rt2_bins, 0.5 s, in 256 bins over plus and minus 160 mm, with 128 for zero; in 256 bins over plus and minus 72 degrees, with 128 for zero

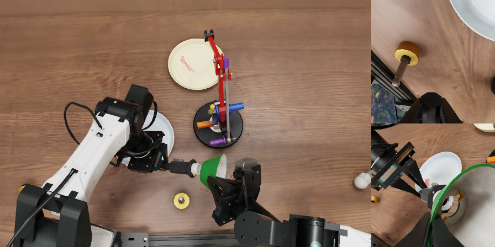R 140 -11 213, 65 59 -48, 32 -78 -53, 4. L 196 105 120, -28 -40 -88, 94 -29 -17, 15. Camera 36 40 917, 32 1 -95, -2 -100 -1

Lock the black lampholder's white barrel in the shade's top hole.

0 128 127 128 128 128 128 255 128 128 128 128 128 128 255
